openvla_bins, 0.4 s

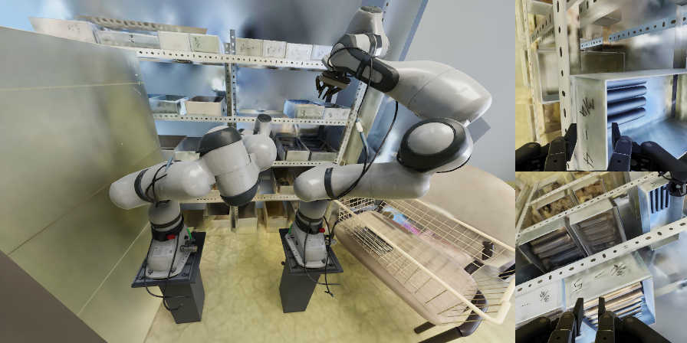R 331 -390 853, -9 37 92, -94 -35 5, 21. L 2 -104 1097, -9 43 90, -4 -90 42, 43. Camera 516, 5 -87 -50

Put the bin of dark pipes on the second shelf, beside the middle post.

128 128 128 128 128 128 58 128 126 128 129 127 128 0
